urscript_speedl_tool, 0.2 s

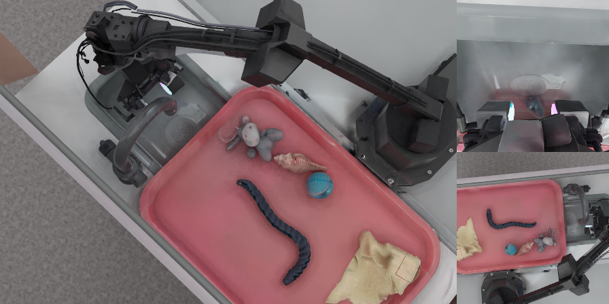R -113 849 266, 43 81 -39, 67 1 74, 38. Camera 909, 0 98 21, 100 0 0

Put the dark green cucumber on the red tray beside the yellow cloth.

speedl(in_tool([-0.004, 0.001, 0.014, -0.01, -0.05, 0.00]), a=5)
rq_move(39)
